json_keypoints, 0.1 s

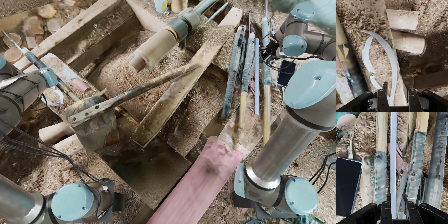R 644 -452 122, 6 4 -100, 18 98 5, 25. L 526 732 94, 20 15 -97, -59 80 0, 36. Camera -17 48 968, 42 1 -91, -2 -100 -2
{"right": {"points": [636.2, -456.7, 242.1, 639.7, -474.1, 121.3, 647.9, -430.0, 123.5]}, "left": {"points": [501.4, 713.7, 209.7, 509.4, 754.4, 93.7, 542.3, 709.7, 93.6]}}

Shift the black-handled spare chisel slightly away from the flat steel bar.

{"right": {"points": [607.9, -466.2, 207.6, 610.2, -478.5, 86.1, 618.5, -434.5, 90.2]}, "left": {"points": [501.3, 713.7, 209.6, 509.3, 754.3, 93.6, 542.2, 709.8, 93.5]}}
